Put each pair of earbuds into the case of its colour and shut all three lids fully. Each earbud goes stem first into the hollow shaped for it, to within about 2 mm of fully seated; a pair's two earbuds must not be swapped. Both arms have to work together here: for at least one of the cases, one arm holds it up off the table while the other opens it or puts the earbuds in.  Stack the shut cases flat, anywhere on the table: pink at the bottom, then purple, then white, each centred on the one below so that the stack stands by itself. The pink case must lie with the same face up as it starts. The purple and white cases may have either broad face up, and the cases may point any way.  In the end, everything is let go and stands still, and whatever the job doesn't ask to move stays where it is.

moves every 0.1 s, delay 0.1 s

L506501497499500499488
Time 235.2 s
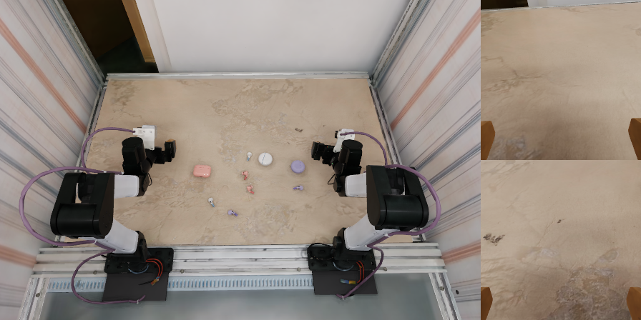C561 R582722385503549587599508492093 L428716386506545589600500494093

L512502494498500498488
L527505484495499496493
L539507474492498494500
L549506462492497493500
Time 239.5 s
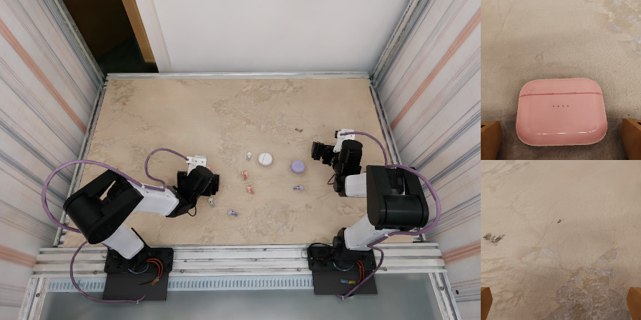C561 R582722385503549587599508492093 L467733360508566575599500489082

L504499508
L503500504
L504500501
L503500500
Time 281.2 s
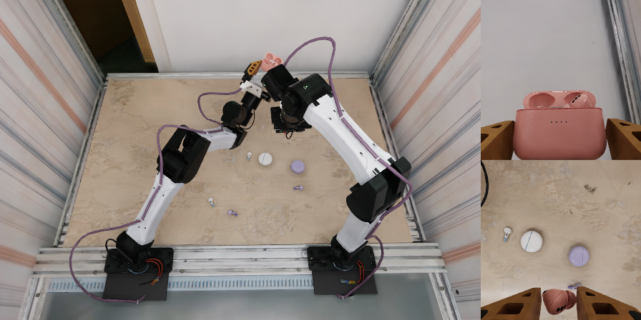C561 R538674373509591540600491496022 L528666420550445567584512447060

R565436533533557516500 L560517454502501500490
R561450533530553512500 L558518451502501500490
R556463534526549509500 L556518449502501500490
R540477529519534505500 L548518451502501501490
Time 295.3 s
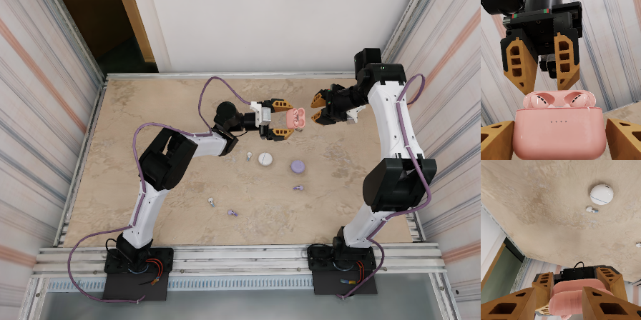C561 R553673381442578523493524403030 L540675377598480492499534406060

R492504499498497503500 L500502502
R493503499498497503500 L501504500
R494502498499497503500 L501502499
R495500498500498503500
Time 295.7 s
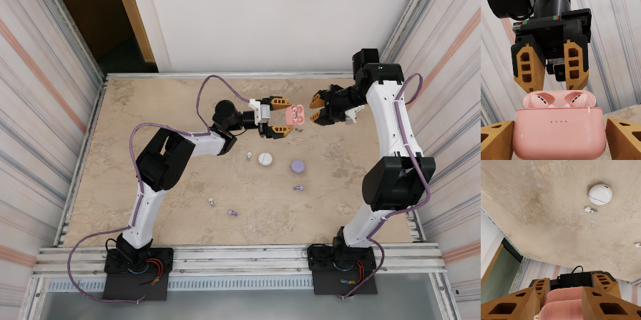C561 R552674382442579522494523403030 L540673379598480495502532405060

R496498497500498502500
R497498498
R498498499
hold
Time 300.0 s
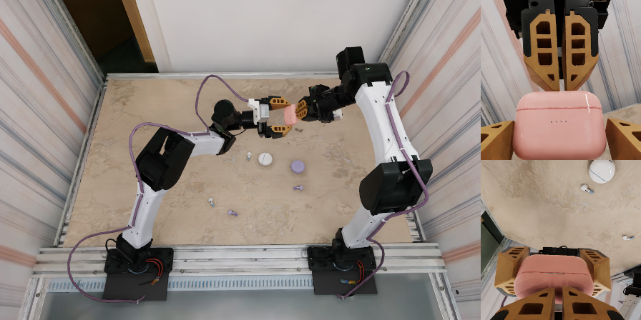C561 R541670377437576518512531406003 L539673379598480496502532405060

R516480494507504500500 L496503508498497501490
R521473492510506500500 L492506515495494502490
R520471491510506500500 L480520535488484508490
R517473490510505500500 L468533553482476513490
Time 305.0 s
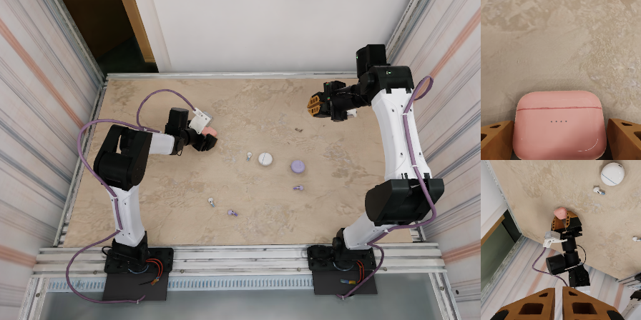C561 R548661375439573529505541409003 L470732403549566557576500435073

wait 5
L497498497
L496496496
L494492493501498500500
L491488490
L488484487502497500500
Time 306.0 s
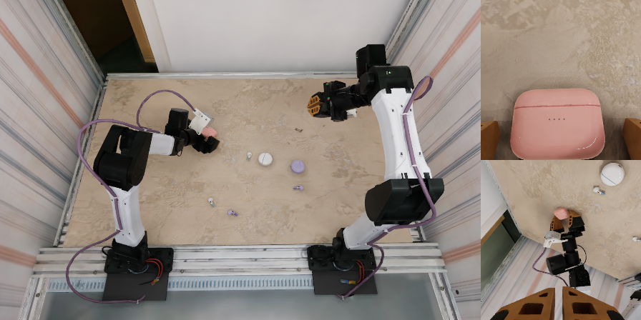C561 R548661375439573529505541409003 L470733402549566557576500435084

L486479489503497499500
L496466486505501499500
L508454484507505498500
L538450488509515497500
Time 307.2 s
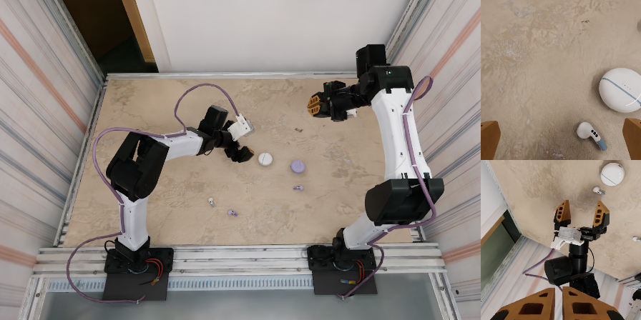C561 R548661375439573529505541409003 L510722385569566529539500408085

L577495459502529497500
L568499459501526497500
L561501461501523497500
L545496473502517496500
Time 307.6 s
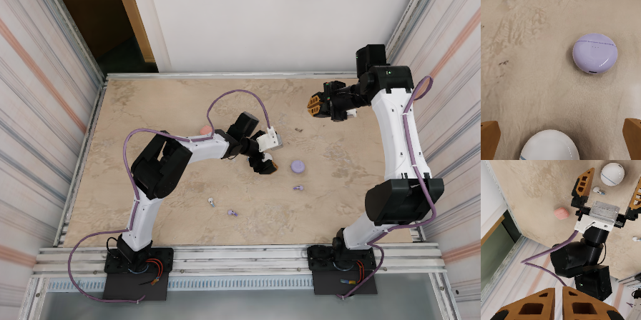C561 R548661375439573529505541409003 L532725372574567509514498401085

L535491485503512495500
L523485495504507494500
L517483501504505494500
L514483501504504494500
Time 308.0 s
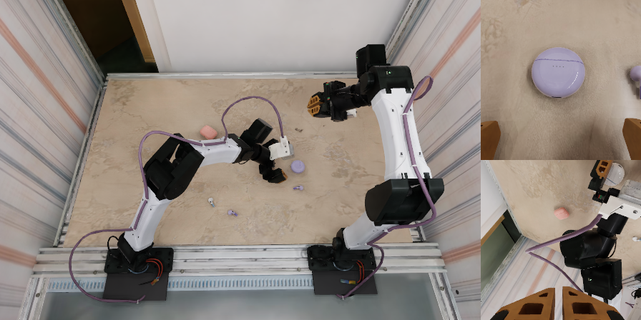C561 R548661375439573529505541409003 L539728366573568501505497400085

L514482501504504494500
L514483501504504494500
L514483501504504494500
L512484501504504494500
L509489500503503496500
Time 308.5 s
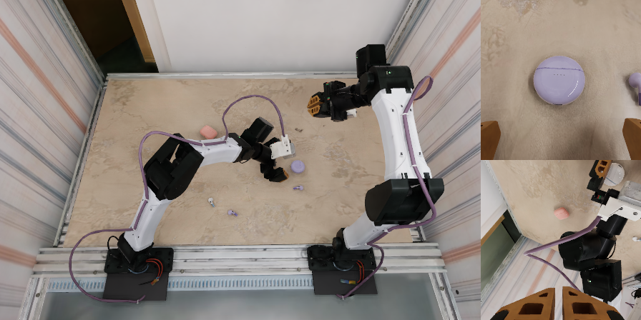C561 R548661375439573529505541409003 L541726367575566501504498400085

L505493501502502497500
L504495502502501498500
L502497502
L501498502
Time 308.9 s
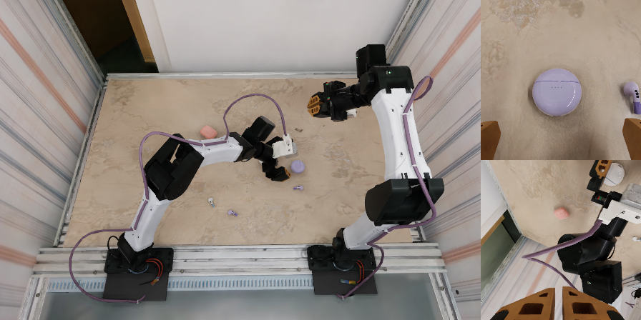C561 R548661375439573529505541409003 L542724367577564500501499400085

hold
hold
hold
L504504501500500500486
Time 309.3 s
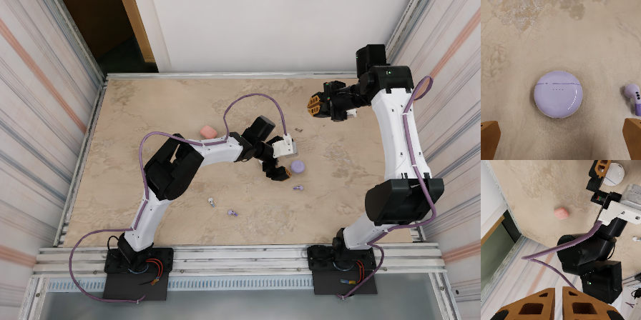C561 R548661375439573529505541409003 L543724367577564501501500400085

L507507502500500500486
L513513502499501500491
L516518501
L517518500499502501500
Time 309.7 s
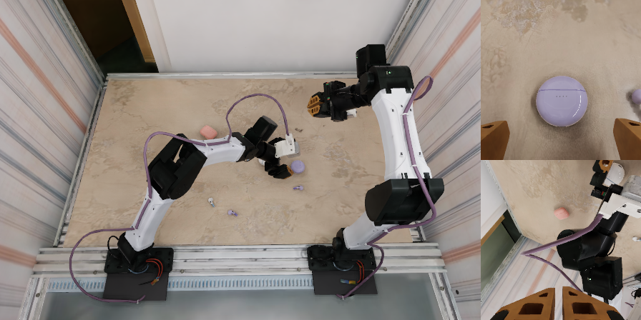C561 R548661375439573529505541409003 L546726368577563500500500400071

L515516498
L512512498
L509510499499501501500
L506508500
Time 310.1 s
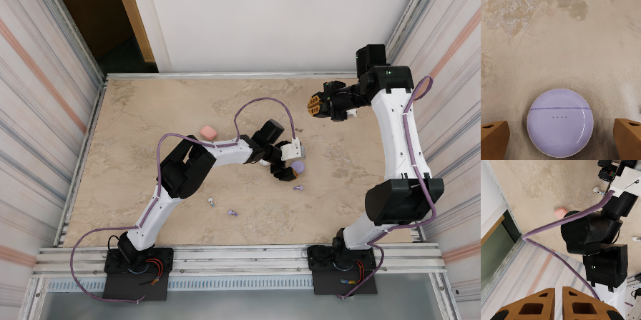C561 R548661375439573529505541409003 L550730367577564498498500400071

L503507500
L500506499
L499505498
L499505498
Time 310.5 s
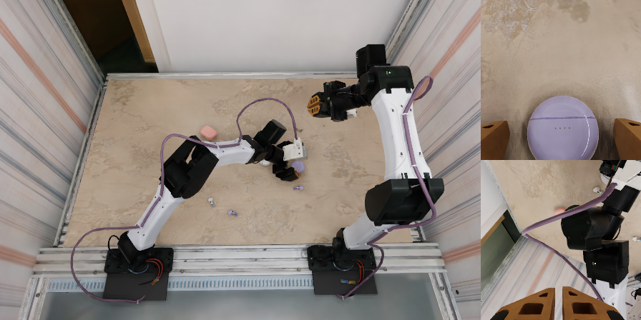C561 R548661375439573529505541409003 L552731368577563498497501400071

L499505498
L499505498
L499505498
L499504499
L498503499
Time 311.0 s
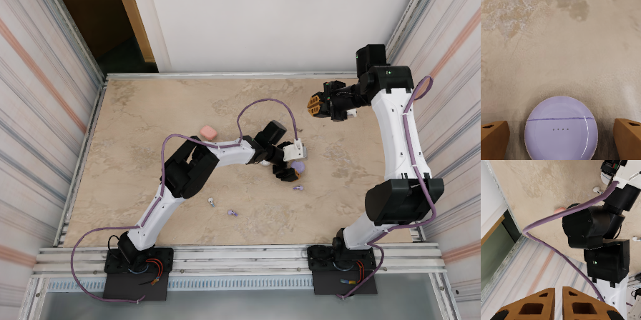C561 R548661375439573529505541409003 L552732368577564498497500400071

L498501500
hold
hold
hold
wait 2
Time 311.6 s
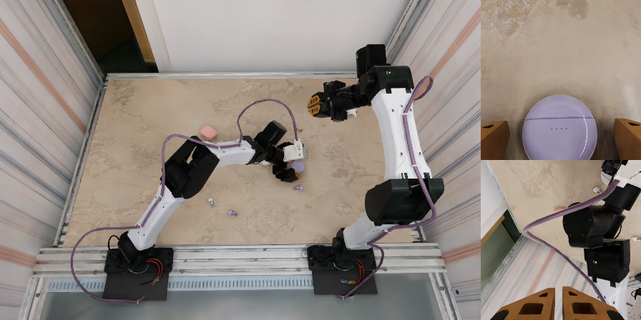C561 R548661375439573529505541409003 L552732367577564497497500400071

hold
hold
hold
R501503497502501497500 L500500501500500500460
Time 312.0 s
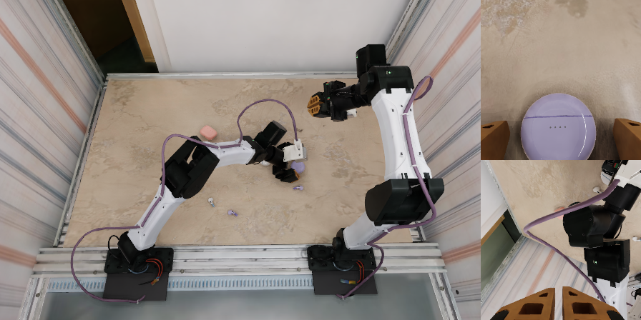C561 R548661375439573529505541409003 L552732367577564497497499400071

R503506493503501495500 L500499501500500500460
R509516486509505487500 L500499501500500499460
R515523479515507480500 L500499501500500499460
R517526472519508478500 L500499501500500499460
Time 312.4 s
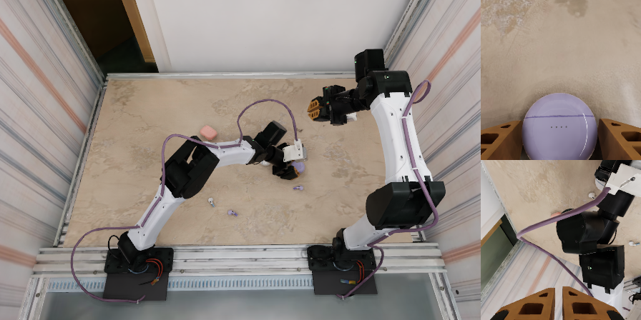C561 R548666372442576530507541409003 L552733367576564497497499400049

R520525474521509478500 L500499501500500499460
R516524480515507484500 L500496501
R510522484509505490500 L500492501501500499490
R506514493504503495500 L499487499
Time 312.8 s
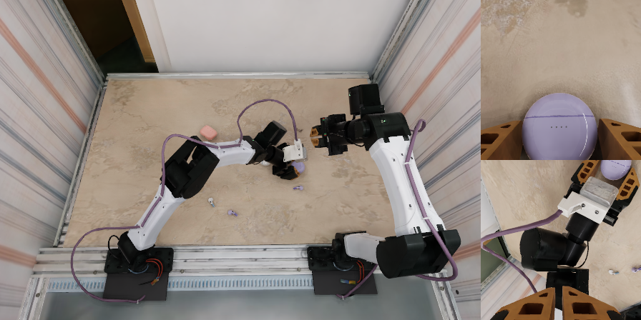C561 R551674359456580541512550414003 L552733367576564497497499400049

R502510496502501498500 L497482497
R502504500502501498500 L508457507508497485490
R502504500502501498500 L519433516515493471490
R503504500502501498500 L519417516520491458490
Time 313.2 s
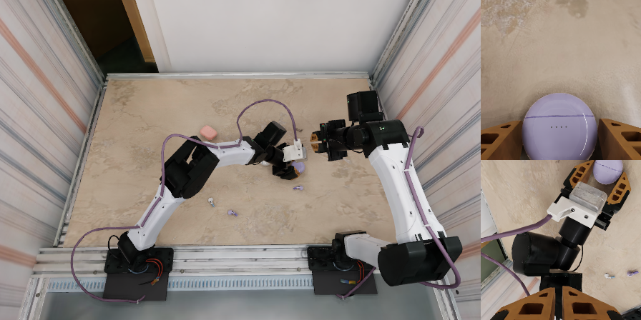C561 R551676357457581541512550414003 L552732367577564498497499400049

R503504500502501498500 L518404515523490450490
R503504500502501498500 L506404504521492449490
R503504500502501498500 L496405495520493450490
R502509502500501498500 L486412486517495455490
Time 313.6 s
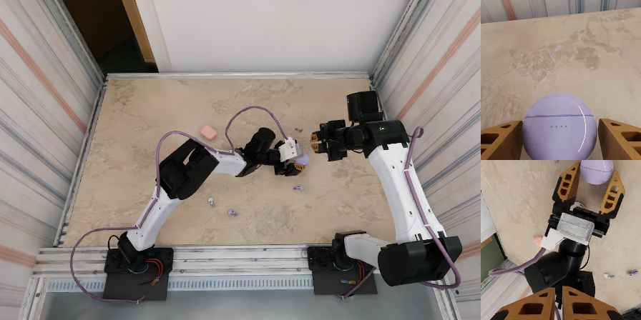C561 R551677357457581540512549414003 L554722369594532512509511401049

R501512505498501498500 L480416481515497460490
R500525510492501497500 L483435483512497472490
R498538515486500496500 L487453486508498482490
R494550515481499495500 L493468492505498491490
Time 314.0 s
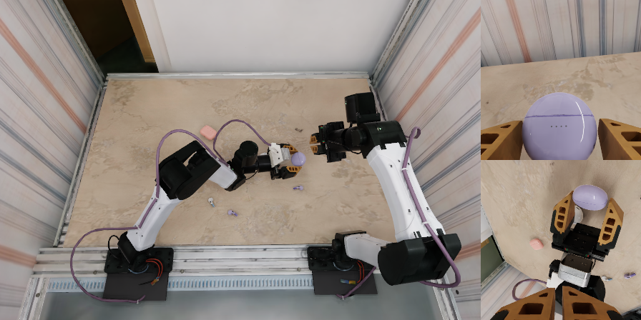C561 R551680358458583537513546412003 L550713364599506515515514402049

R491553512480498495500 L496479495503498496490
R488545506483496496500 L497479497503498497490
R488538503485496496500 L497478497503498497490
R490527501489497497500 L497478497503498497490
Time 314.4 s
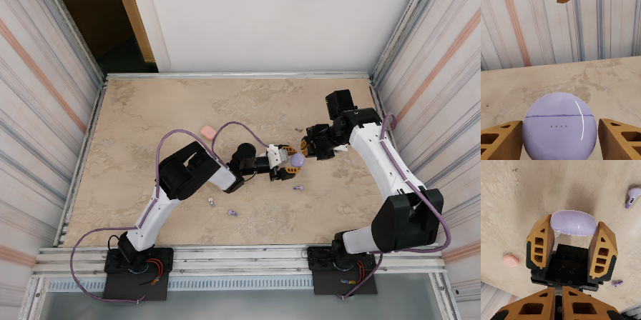C561 R548694361460590520517529406003 L549713363599504515515513402049

R493519500492498497500 L497478497503498497490
R497510500496499498500 L497479498503498497490
R500506501497500498500 L498479498503498497490
R501504501 L499480498503498497490
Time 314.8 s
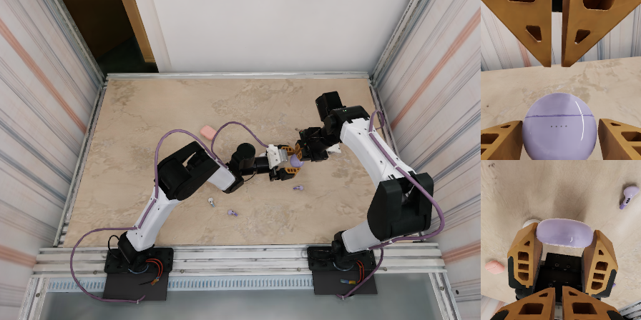C561 R545700361461591511521521404003 L549712363599504515515514402049

R501504501 L499487500503498498490
R501504501 L499495501
R501504501 L499501502
R501503500 L499502502
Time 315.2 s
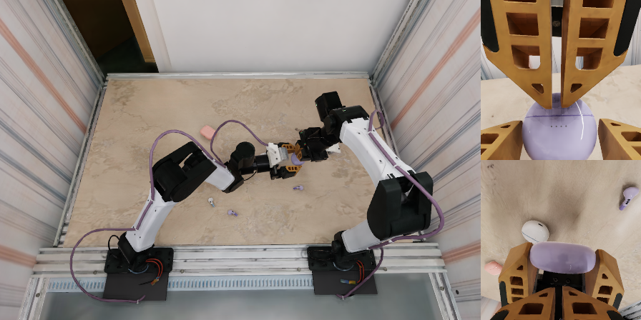C561 R545701361462592510521520404003 L549707362599502516516515402049

hold
R500498501
R500497501
hold
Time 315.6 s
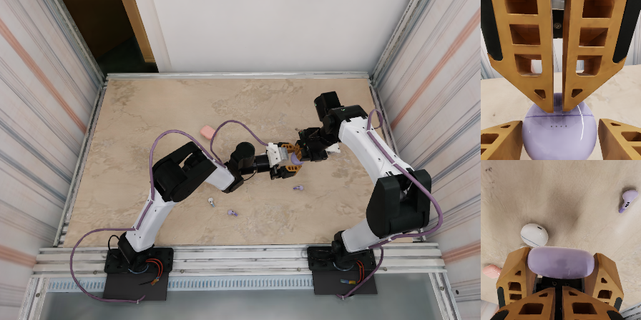C561 R546701361463592510521519404003 L548707363599502517517515403049

hold
R500501498
R500501498
R500501498
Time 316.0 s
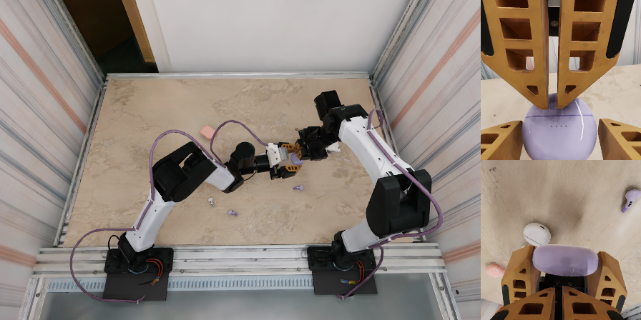C561 R545701362462592510521519404003 L548707363599502517517516403049

R500501498
R501500498
hold
hold
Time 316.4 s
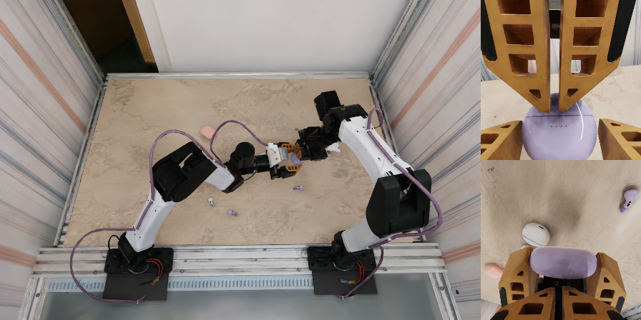C561 R545701362463592510521519404003 L548707363599501517517516403049

L500502500
L500502500
L500502500
L500502500
L500502500
L500502500
R501502500498505501500 L500502500
R502504501495510501500
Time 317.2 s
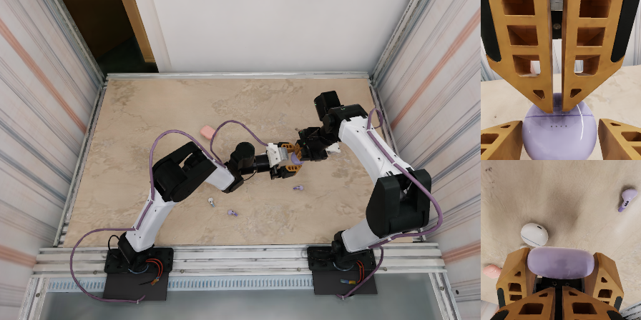C561 R546701361463592509521518404003 L548707363599501517517516403049

R504506502495509501500
R506509502496505500500 L500502500
R507509502497503500500
R508509502497503500500
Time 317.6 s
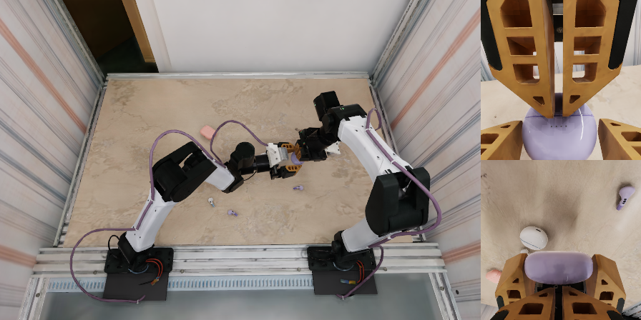C561 R546702361463593508516515402003 L548707363599501517517516403049

R507508502498503500500
R506508501498502500500
R505508501498502500500
R505507501
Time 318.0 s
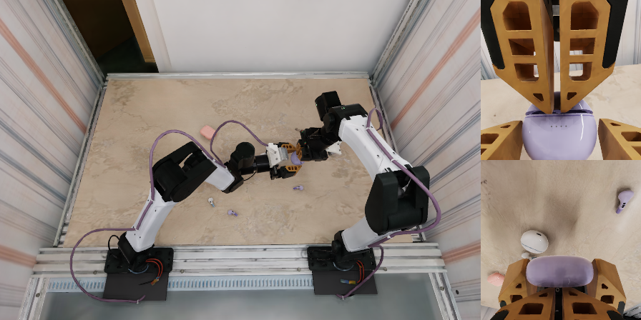C561 R547703362463593508515514402003 L548707363599502517517516403049

R504507501
R504507500
R504507500
R504506500
R503505500 L500498500
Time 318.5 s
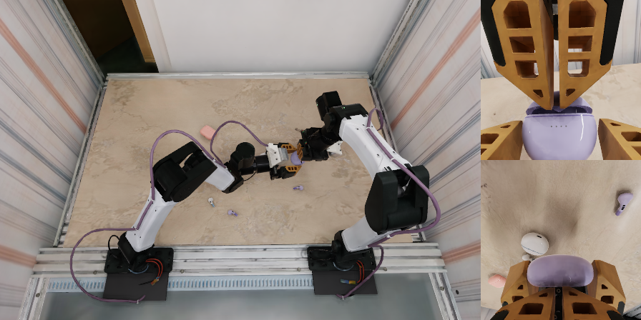C561 R548703362463593508514513402003 L548708363598502517517516403049

R502503499 L500497500
R502501498500501500500 L500496500
R502500498 L500496500
R503499498501501500500 L500496500
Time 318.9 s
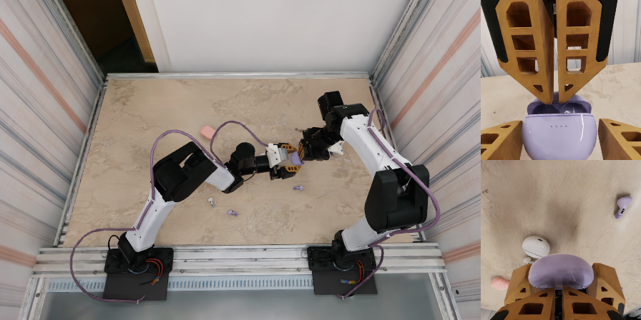C561 R549704363464593508512513402003 L548708363598503518517515403049

R503498498 L500496500
R504499498501502500500 L500496500
R505499498 L500496500
R506501498501502500500 L500497500
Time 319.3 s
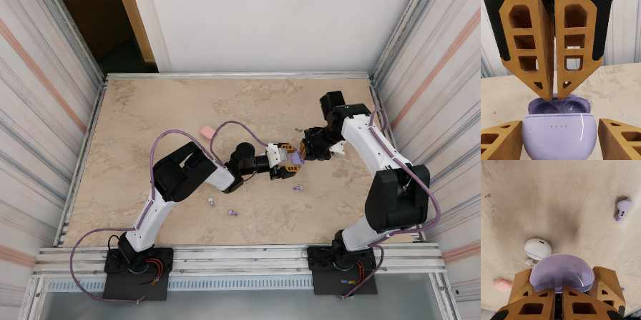C561 R550704363464593508510513401003 L548708363598502518517516403049

R507502498500503500500 L500497500
R509498499502503500500
R511493500504504501500
R511488500506504501500 L500503500
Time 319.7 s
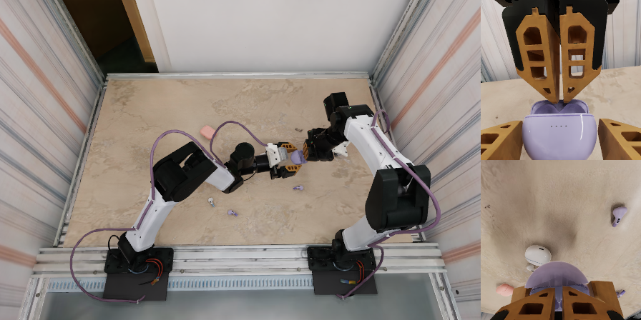C561 R553705363464593508507511401003 L548707363598500518517517403049

R511483499508504501500 L501503500
R506482499508502501500 L501503499
R502485499507501500500 L500502500
R499491498505499500500 L500503500
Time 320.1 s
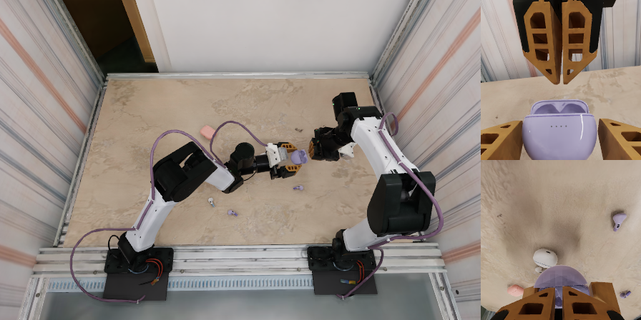C561 R556703363464593513502514401003 L548707363598500518517517403049

R498493498504499500500 L500502500
R498493498504499500500 L500502500
R498493498504499500500 L500502500
R498493499504499500500
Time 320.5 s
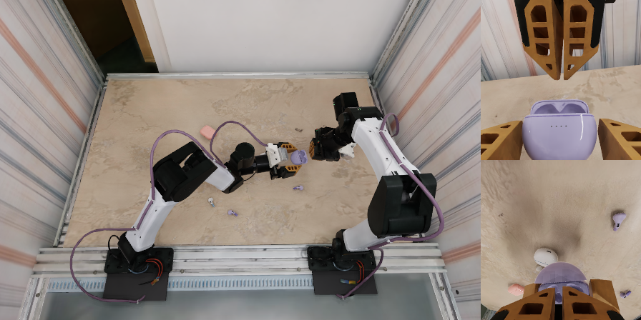C561 R557702363464592514502515401003 L548707363598501518517516403049

R498495500
R499498501
hold
hold
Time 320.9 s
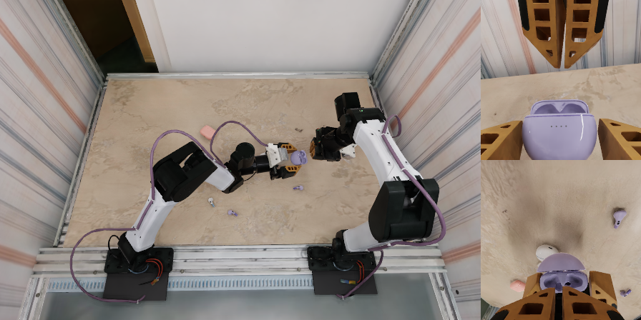C561 R557700363464592516502518402003 L548708363598502518517516403049

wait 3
R500501500500500500533 L500499499
R500501500499500500533 L500499499500501499490
R505496498501502500519 L502495508501496498490
R510491497503504501500 L503491518502492496490
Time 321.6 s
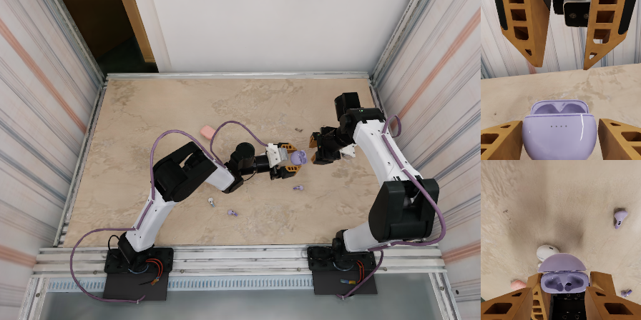C561 R557701363464592516502518402035 L548708363598502518517516403049

R506477494518501500500 L503478545505478491490
R500464492533497499500 L503465570508465486490
R488493489530491498500 L492454591508451478490
R478526492521486497500 L479455601506442474490
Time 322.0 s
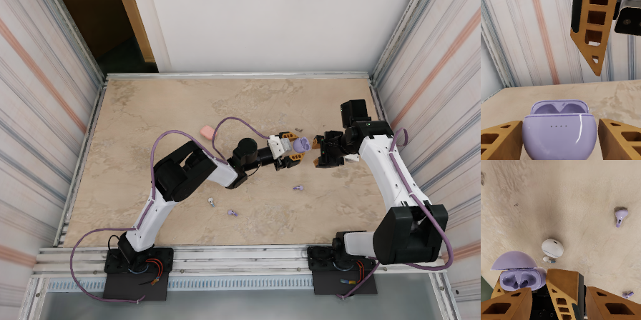C561 R557696358464588532502534406036 L550698374593492535536520409049

R479561488499486496500 L468464591503444472490
R486571483486490495500 L463469577501449472490
R494551487487494495500 L475482547501468479490
R497536487489495496500 L491493525501485487490
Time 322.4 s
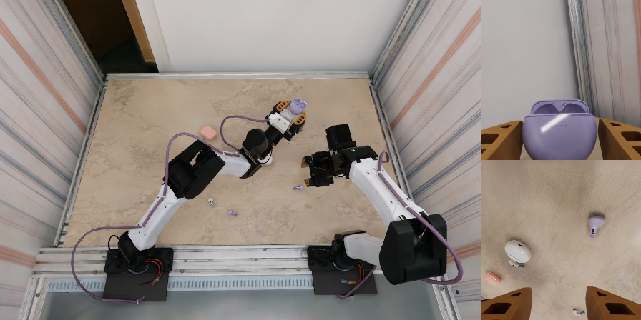C561 R552711350463589526514533407036 L547685397565470570575513435049

R499517494495497498500 L497504511500494494490
R500508499498498499500 L500511506500498497490
R500505501 L499514505
R500504501 L500514504
